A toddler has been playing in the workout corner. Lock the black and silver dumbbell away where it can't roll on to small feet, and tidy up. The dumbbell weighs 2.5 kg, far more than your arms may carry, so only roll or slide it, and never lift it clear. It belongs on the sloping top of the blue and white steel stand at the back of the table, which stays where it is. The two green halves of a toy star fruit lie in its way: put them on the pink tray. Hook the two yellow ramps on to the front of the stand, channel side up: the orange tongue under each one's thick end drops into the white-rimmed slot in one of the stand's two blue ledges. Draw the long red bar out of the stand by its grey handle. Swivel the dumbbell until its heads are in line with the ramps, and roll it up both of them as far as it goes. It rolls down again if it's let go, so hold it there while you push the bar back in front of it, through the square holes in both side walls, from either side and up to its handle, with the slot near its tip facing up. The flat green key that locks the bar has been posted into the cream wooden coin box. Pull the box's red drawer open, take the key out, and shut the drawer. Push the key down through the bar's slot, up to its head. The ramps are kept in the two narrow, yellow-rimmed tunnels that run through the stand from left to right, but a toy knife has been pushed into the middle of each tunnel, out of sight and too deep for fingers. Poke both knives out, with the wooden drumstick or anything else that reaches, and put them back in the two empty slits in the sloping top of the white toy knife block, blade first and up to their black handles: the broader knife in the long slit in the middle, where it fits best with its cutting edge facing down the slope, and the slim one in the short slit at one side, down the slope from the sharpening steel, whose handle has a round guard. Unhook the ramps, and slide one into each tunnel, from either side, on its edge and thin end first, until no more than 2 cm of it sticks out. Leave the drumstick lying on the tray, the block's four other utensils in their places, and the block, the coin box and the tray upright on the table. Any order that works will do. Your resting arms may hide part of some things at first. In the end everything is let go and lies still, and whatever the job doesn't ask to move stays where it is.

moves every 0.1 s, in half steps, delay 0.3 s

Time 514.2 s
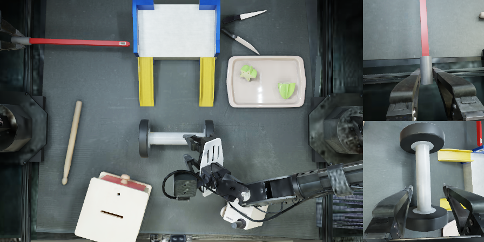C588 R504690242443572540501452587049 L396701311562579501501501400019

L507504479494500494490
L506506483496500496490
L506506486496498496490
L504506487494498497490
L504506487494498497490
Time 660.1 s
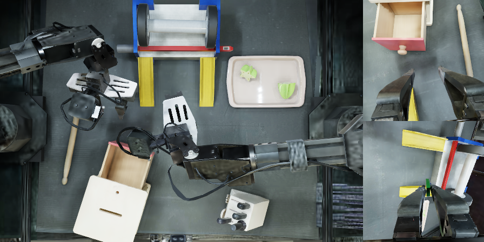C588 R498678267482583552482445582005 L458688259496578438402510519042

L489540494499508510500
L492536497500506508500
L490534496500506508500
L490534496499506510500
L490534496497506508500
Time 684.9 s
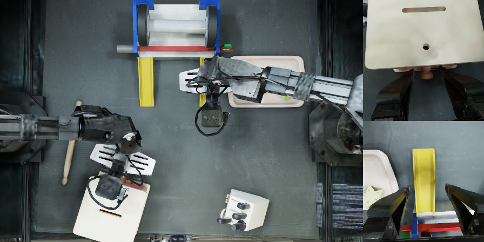C588 R519705283499600500400499500058 L463701217483577439404500527042

R508516494
R508518497
R508516497
R508516497
R510516496
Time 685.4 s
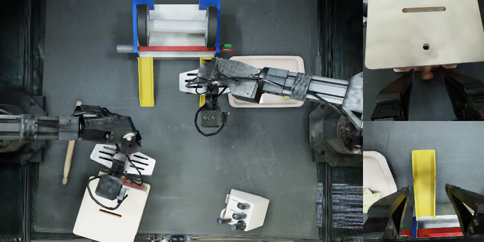C588 R519707283499600500400499500058 L463701217483577439404500527042

R507516496
R508516497
R508516497
R510514496
R508510497
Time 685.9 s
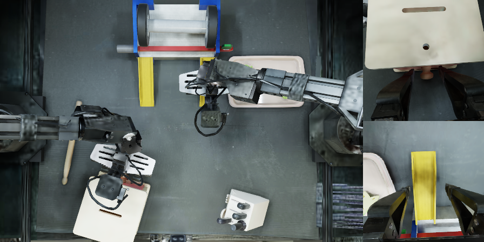C588 R519710282499600500400499499058 L463701217483577439404500527042

R508508497
R507506496
R508506497
R508506497
R506504497
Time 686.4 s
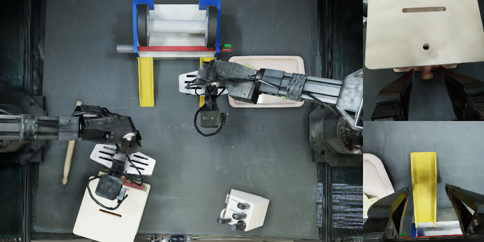C588 R519711282499600500400499499058 L463701217483577439404500527042

R504502499
R504500499
hold
hold
hold
hold
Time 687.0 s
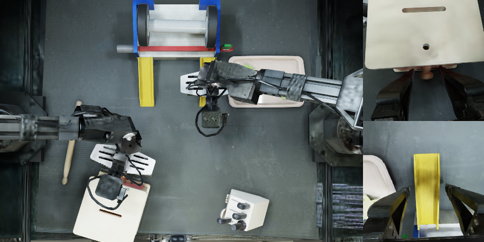C588 R520711282500600500400500499058 L463701217483577439404500527042

R500498500500500500470
R500500500500500500470
R499498501500500500482
R497498500500500500489
R500500500500500500489
R500500500500500500489
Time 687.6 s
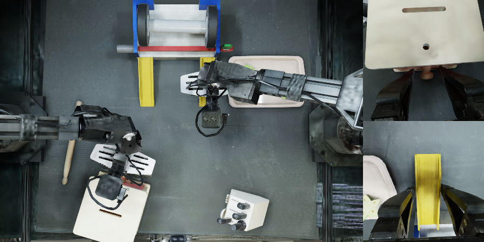C588 R521712282500600500400500500040 L463701217483577439404500527042

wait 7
R497494500
R494486500501500504490
R493480501
R492476503501500507490
R493476501
R490474501
R492470503
R492470503
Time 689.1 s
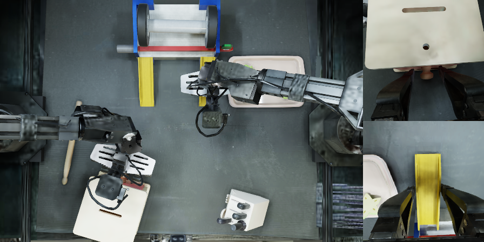C588 R520710282499600500400499500040 L463701217483577439404500527042

R494478503
R494484503
R493488504
R493488504
R492488503
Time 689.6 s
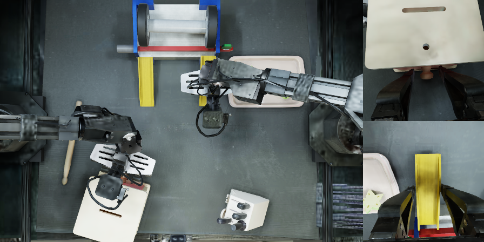C588 R520707282499600500400499500040 L463701217483577439404500527042

R492488503
R494492503
R499496501
R499496501
hold
hold
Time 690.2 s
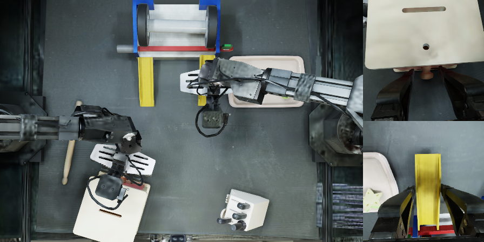C588 R519705282497600500400497500040 L463701217483577439404500527042

hold
R483474486503492506490 L510476535500500497500
R466446469506486511490 L521454572501500496500
R463450469507484513490 L523452576503496492500
R472468477507486510490 L517460562506494486500
R482486493504488507490 L510468541507496484500
R483488497504490507490 L507472533507496484500
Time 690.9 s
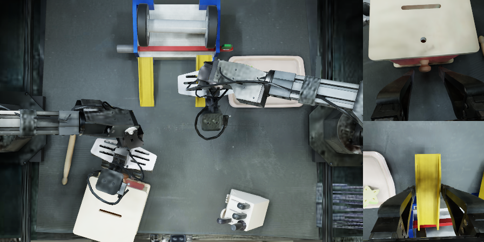C588 R515699279492600502400492494040 L465697225483578439404500527042

R483490497506490508490 L507474535507496484500
R483490494506490508490 L503478537506494486500
R480488491504486510490 L501478535507494484500
R480488491504486510490 L500478537508494483500
R477486491506486511490 L500478537511492483500
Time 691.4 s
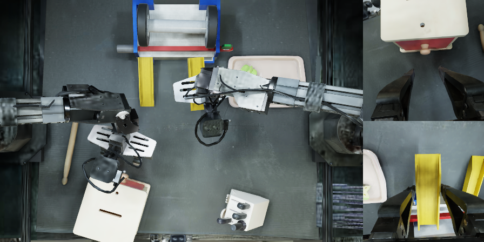C588 R512696278486599505402487486040 L467691231492582443404509525042

R479488490506486511490 L500478537511492483500
R483492492504488507490 L499484530507494487500
R484494493506488506490 L499486530507494487500
R482492493506488508490 L497484531508492486500
R479486493507486510490 L499480535511492483500
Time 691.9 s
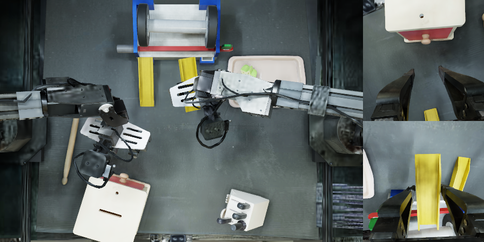C588 R507693277478597506405480476040 L468686237504585448404518523042

R477484491507486510490 L499482535511492483500
R484492493504490507490 L497488528508494489500
R480490491506488508490 L499488530508494489500
R479486493507488510490 L499486530510494487500
R476486490507486510490 L499484535511492483500
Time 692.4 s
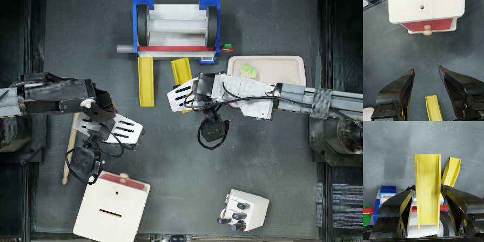C588 R504691276472596508409476467040 L468682242515587454406527521042

R477486491507486510490 L499482538511492483500
R482490493506490508490 L499488530508494489500
R482486493506490508490 L500488531508494489500
R480488491506488508490 L499488533510492487500
R477484491507486510490 L500484537511490486500
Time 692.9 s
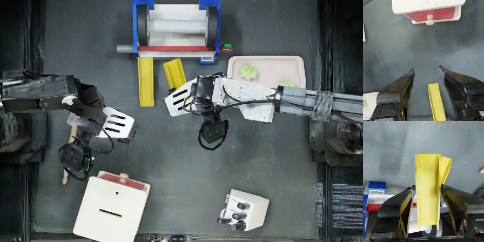C588 R500688275465593509414472458040 L468678247526588460409536520042

R475482491508486511490 L500484537511492486500
R479486493507490510490 L500488531510494487500
R477486491506490508490 L499490533510492487500
R477484491507488510490 L499488535511492489500
R475484491508488508490 L500486537511492489500
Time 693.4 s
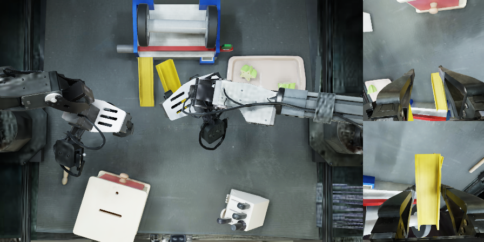C588 R496686275459591510419469449040 L469674252536587468412544520042

R475482491507488510490 L500484537511492486500
R479486493506490508490 L499488533511492489500
R480486491507488510490 L500490534511492489500
R479486493508488508490 L500490534511492489500
R476484490508488508490 L499486538511492489500
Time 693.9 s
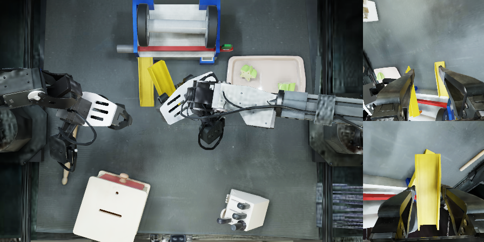C588 R493683274453588511425468442040 L469670257546585476416551521042

R476484490507488510490 L500484540513492487500
R477486491507490510490 L500488537511492489500
R477486491507490510490 L501488535510492490500
R480488491507490507490 L501488535510492490500
R479488490507490507490 L500490537510492490500
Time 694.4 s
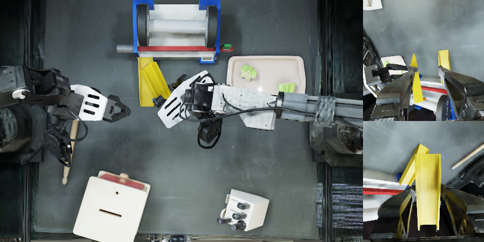C588 R489680273447584512432467435040 L469665262555582484421557522042

R480488491507490507490 L499492533511492492500
R482490493507492507490 L500492531510492493500
R482492493506492506490 L500492528510492493500
R484494493503494506490 L500496525506492494500
R489498494 L499498524504492496500
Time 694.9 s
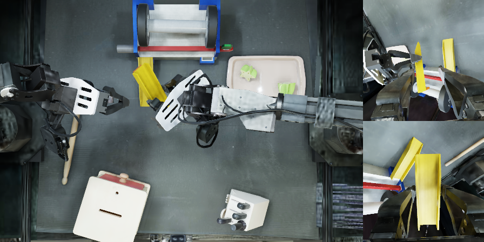C588 R486678272443581512438467429040 L470662267561579492425561525042

R493504496 L500500525504494496500
R493504496 L499500524506494497500
R496504496 L500500523506494497500
R496506496 L499500521506494497500
R496506496 L499500521503494497500
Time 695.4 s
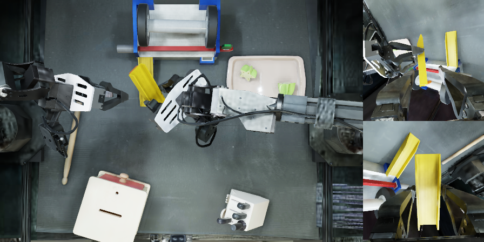C588 R484676272441580512441467427040 L470659270565576497427563525042

R497504497 L499500521503494497500
R499504499 L499502521504494499500
L501500518506494497500
L500502520506496497500
L500502517503496497500
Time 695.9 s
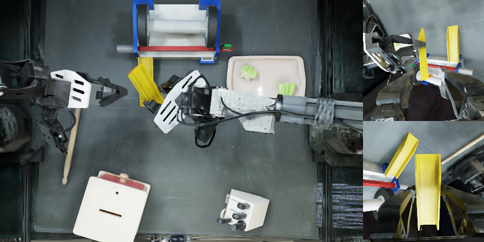C588 R484677271440579512441466427040 L470658272567575500428564526042

L499502518503494497500
L499502518503494497500
L500500520504494499500
L500502520504496499500
L500502517
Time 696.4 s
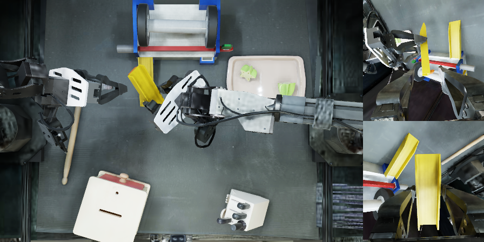C588 R484677271440580512441466427040 L470656274569573502430566527042

L501502516
L500504514
L500506511
L500504511
L500504511
